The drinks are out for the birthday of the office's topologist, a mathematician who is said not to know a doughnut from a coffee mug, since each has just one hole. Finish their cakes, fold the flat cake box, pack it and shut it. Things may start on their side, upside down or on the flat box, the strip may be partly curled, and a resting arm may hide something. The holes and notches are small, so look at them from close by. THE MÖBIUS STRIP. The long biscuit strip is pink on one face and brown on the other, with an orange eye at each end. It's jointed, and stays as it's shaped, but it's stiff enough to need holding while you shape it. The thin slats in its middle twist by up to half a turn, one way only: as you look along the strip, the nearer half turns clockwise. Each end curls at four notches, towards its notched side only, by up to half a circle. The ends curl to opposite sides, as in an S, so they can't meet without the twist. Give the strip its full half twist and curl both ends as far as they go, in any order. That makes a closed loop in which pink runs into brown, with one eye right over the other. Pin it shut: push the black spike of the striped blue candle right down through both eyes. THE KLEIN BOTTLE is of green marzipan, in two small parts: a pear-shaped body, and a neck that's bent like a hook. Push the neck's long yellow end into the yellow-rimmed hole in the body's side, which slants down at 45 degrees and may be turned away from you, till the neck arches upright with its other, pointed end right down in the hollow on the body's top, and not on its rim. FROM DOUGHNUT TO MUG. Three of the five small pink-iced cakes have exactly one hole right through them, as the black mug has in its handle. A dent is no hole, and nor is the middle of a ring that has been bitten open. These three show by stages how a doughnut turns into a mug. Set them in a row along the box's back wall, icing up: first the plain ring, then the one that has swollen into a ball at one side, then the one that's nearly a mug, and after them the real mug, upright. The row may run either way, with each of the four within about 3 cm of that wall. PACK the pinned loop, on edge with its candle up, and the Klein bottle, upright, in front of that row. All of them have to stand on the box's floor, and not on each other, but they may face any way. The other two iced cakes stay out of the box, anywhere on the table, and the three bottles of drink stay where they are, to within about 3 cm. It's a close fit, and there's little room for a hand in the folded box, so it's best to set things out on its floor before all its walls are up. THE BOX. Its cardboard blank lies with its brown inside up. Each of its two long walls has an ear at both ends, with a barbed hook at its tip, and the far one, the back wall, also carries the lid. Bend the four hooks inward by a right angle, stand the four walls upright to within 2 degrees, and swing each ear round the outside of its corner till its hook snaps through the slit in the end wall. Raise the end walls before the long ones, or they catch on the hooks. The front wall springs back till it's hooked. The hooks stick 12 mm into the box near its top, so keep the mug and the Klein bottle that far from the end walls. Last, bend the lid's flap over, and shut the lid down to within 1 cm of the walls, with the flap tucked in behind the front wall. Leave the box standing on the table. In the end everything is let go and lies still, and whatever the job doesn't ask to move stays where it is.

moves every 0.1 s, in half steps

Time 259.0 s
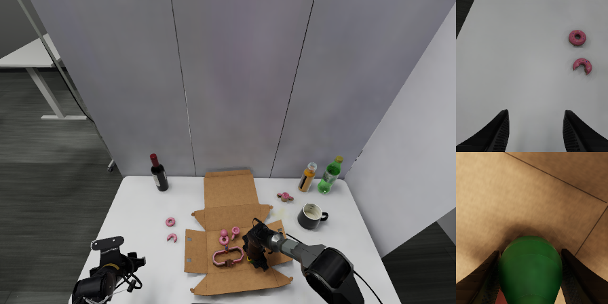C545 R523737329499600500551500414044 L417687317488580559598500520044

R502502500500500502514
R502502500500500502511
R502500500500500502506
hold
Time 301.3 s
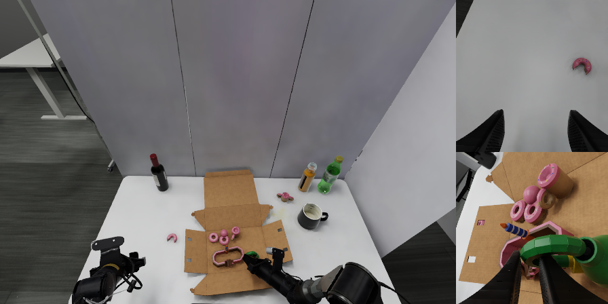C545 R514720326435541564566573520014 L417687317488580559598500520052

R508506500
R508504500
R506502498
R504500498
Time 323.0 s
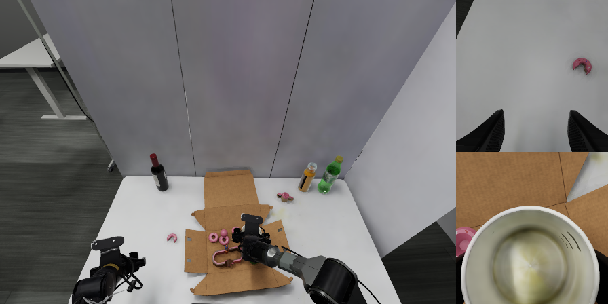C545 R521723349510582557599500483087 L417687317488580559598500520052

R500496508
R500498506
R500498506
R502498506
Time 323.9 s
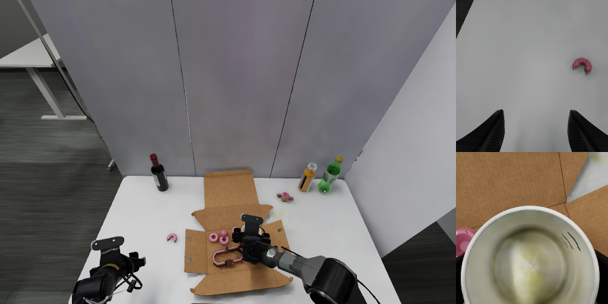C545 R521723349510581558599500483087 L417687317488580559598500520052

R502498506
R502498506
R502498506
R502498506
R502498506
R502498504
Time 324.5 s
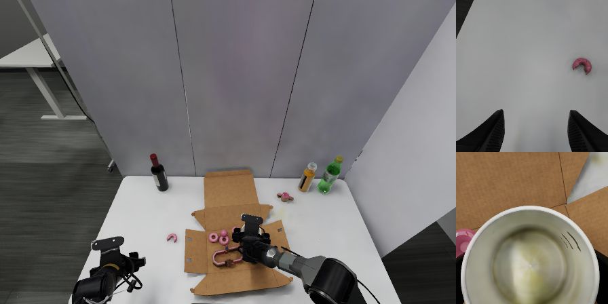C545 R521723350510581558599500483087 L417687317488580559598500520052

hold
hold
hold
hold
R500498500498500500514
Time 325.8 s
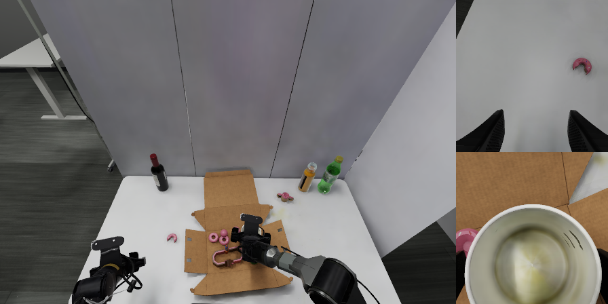C545 R521723350509581558599500484099 L417687317488580559598500520052

hold
hold
R502490494
R499480486
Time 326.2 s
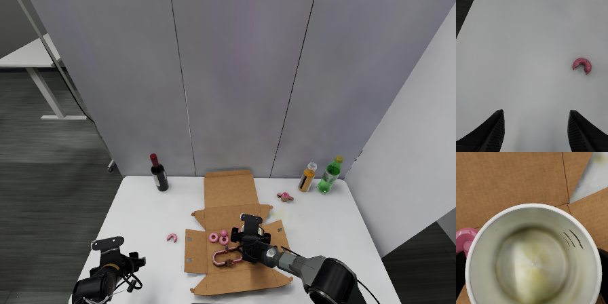C545 R521722349509581558599501484099 L417687317488580559598500520052

R499464474
R496454466
R494454462
R496458460
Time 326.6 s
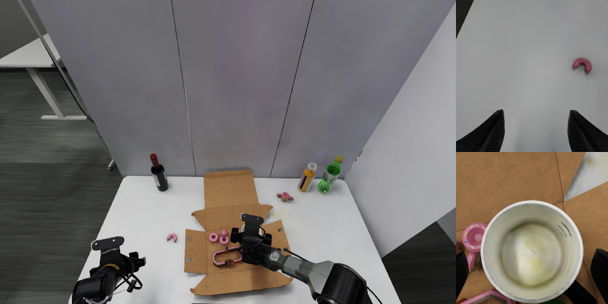C545 R520715345509581558599501483099 L417687317488580559598500520052

R498472472
R501486484
R502498492
R502500494
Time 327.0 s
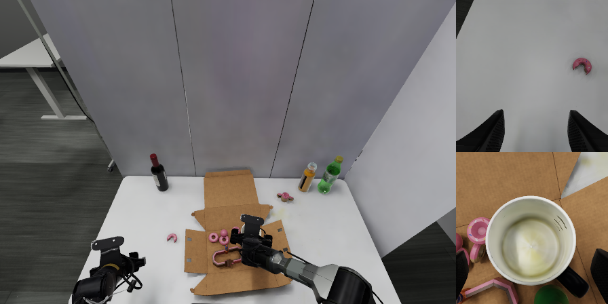C545 R520713343509581558599501483099 L417687317488580559598500520052

R502498494
R502500494
R502500494
R502498494
R502500494
R502500494
R502500494
R502500494
R502500494
R518488491494494496491 L514518499492504494495
R531476488486488497491 L530534498485506489495
R551468481478482495482 L548554495473508483490
R565468478472480494482 L560572491465508480490
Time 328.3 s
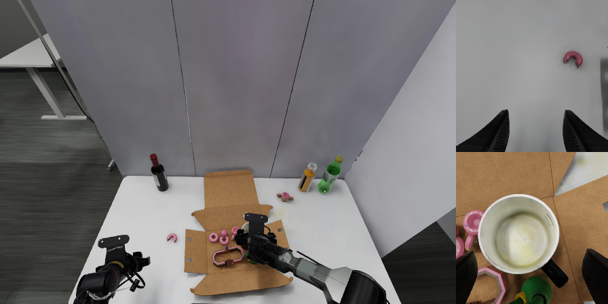C545 R524708341506585552600499490080 L422691318494584554599497516042

R555480481478484493482 L547564487467504484490
R557488475476482495482 L549564479465504486490
R562492468472480498482 L555566475461504486490
R556494471474480499482 L549560475465504488490
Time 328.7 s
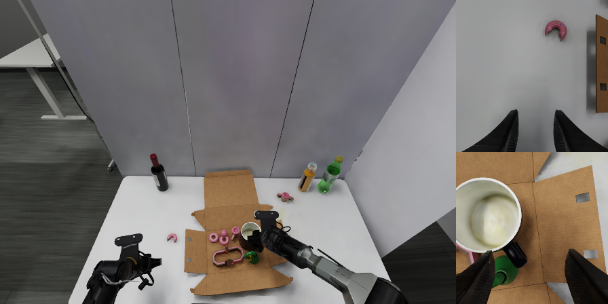C545 R534705337503591541600496501053 L430700316503592540599492513027

R558502463474482501482 L548558471463502490490
R560510457472482502482 L552556467461502492490
R560514457474484501482 L550554465461502492490
R559522453474488503482 L550550463462502496491
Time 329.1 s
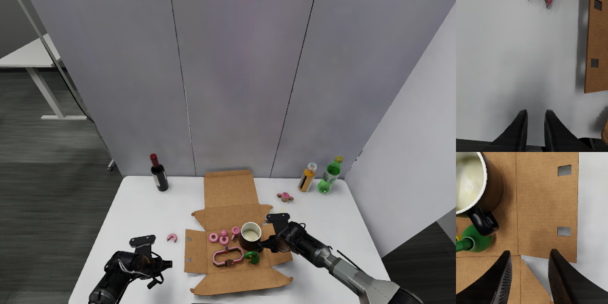C545 R544706330500596527599497511025 L438708313507597523599490511012

R559530449474492503482 L550544463462502498493
R559536445472494504485 L550542461462502500495
R544528457480496501489 L536530470472502500495
R540532458480500501493 L538530470472502502500
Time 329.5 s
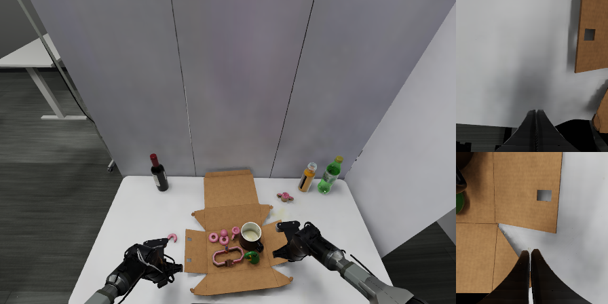C545 R553711322499599513599499514000 L446714309507599507599492510000

R541538454480502501500 L542532468472502504500
R545542449476504501500 L546534465470502506500
R536534460482504501500 L534528470474500505500
R526532468486504501500 L528526472478500505505
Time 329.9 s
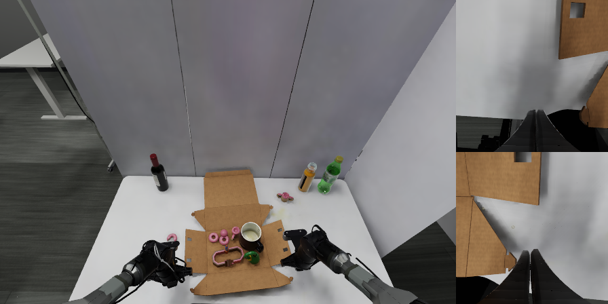C545 R560716314499600502599500513000 L452719306505600495600495509000

R521532475490504501500 L523526475482500505500
R517534479490504501500 L521528477482500505500
R515530483492504500500 L517524481486498505500
R511528489494504500500 L515520485488498503500
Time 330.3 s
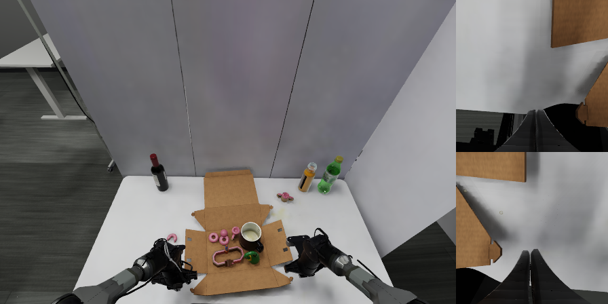C545 R563720310500600496599500512000 L455722302502599487600499508000

R506526494 L511518489492498502500
R504526498 L508520492494498502500
R502526500 L506520492
R502526500 L504522492
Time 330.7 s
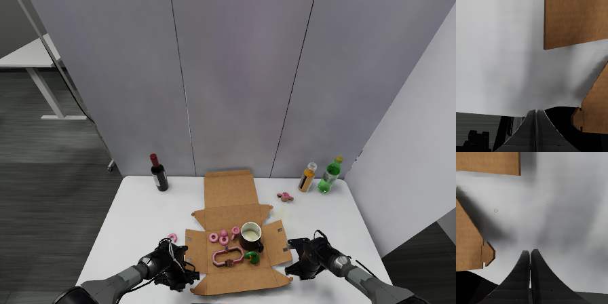C545 R564723309500600495599500512000 L457725303502599487600499508000

R502526500498502500500 L501522488494498502500
R502520502 L499518486492498502500
R502514504 L497514484492498502500
R500510504 L497510484492498500500
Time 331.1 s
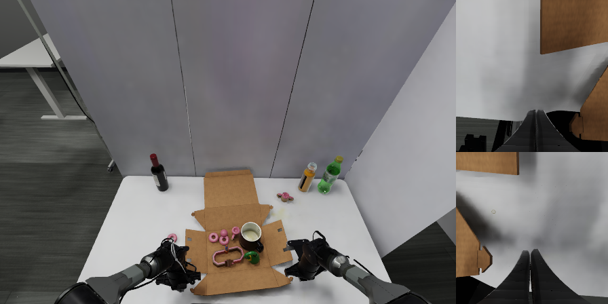C545 R564725308501600494599500512000 L457726303502599486600499508000

R500508504 L497508486494498500500
R500508504 L495508486494500502500
R500508504 L493508486494500502500
R500508504 L495508486494500502500
R500508504 L495508486494500502500
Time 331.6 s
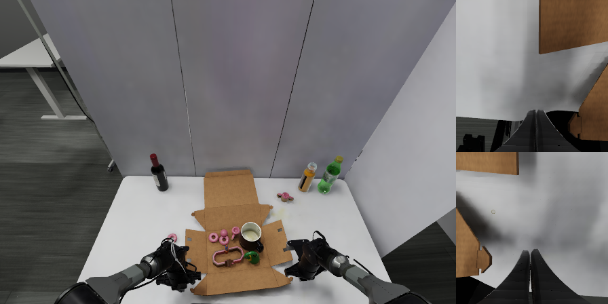C545 R564725308501600494599500512000 L458726303502599486600499508000

R500508504 L493508486494500502500
R500506502 L493508486494500502500
L493508486494500502500
L493508486494500502500
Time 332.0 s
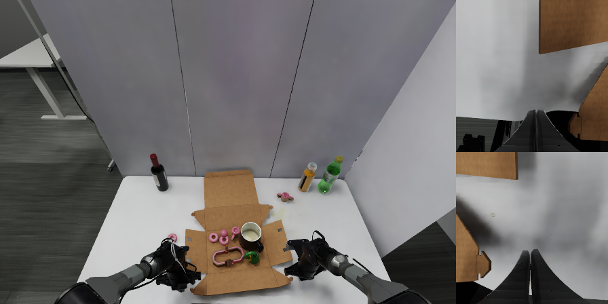C545 R564726309500600494599500511000 L458726303502599486600499508000

L493508486494498502500
L495508486494500502500
L495508486494500502500
L493508486494500502500
L493508486494500502500
L493508486494500502500
L495508486494500502500
L493508486494500502500
L495506488
L497506490
L497506490
L497506490
R492498500 L505506490
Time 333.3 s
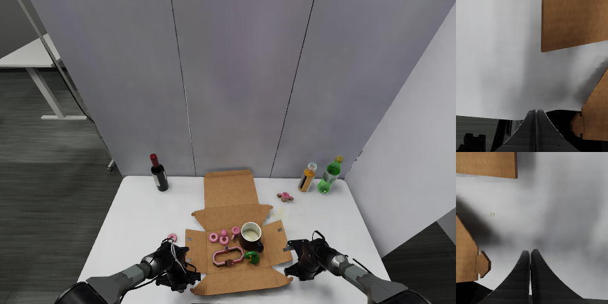C545 R564726309500600494599500511000 L457727302502599485600500508000

R482498499 L513508489
R470496500 L524506491
R464494502 L530504494498496500500
R470492506 L526500501
